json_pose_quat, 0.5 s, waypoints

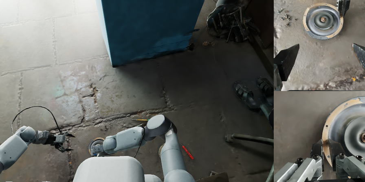R 263 180 48, -6 36 -93, 99 16 0, 10. L 328 333 171, 0 -69 -72, -100 0 0, 81. Camera 38 -50 1453, 46 -2 -89, -2 -100 2
{"right": {"position": [0.263, 0.180, 0.048], "rotation": [0.142, -0.636, -0.749, -0.122], "gripper": 0.010}, "left": {"position": [0.328, 0.333, 0.171], "rotation": [0.263, 0.657, -0.656, 0.263], "gripper": 0.081}}

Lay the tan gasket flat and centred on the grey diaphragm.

{"right": {"position": [0.263, 0.182, 0.048], "rotation": [0.144, -0.637, -0.748, -0.122], "gripper": 0.000}, "left": {"position": [0.328, 0.334, 0.171], "rotation": [0.268, 0.654, -0.656, 0.265]}}
